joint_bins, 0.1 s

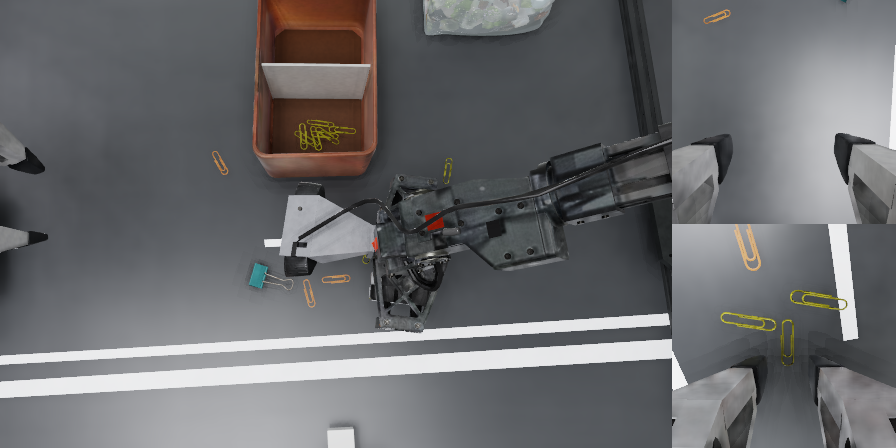R joints 3 22 18 0 53 15, -34 -74 25, 1 0 -100, 98 -18 1, 23. L joints 7 -51 57 -3 53 3, 18 257 184, 3 -51 -86, -100 -8 1, 56. Camera -130 6 714, 21 -2 -98, -6 -100 1

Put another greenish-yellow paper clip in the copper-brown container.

128 129 128 128 128 128 102 128 128 128 128 128 128 255
